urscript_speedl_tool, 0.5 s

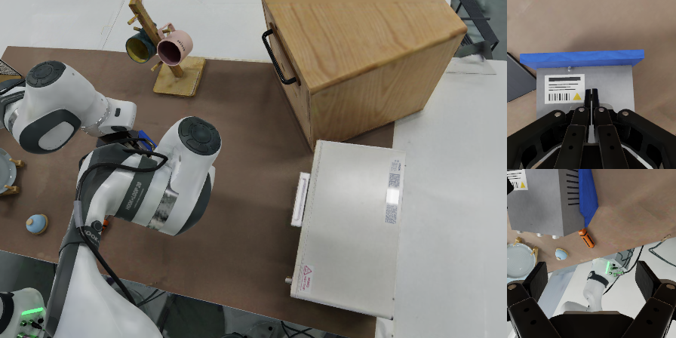R -378 681 217, -64 77 -1, 46 36 -81, 87. L -469 765 371, 0 100 -2, 67 -1 -74, 4. Camera 924, -17 92 35, 98 18 0

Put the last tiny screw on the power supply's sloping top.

speedl(in_tool([0.000, 0.000, 0.000, 0.00, 0.00, 0.00]), a=5) # right
rq_move(0) # right
speedl(in_tool([0.005, 0.004, 0.058, 0.00, 0.00, 0.01]), a=5) # left
rq_move(254) # left
